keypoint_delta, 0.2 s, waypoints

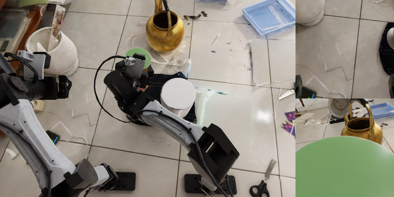R -83 606 414, 14 25 96, 97 17 -18, 90. L -341 522 291, 1 81 59, 100 1 -3, 97. Camera 861, -6 91 40, 100 7 0

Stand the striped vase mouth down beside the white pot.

R494517502576507495496467495 L496520506510509480501516481
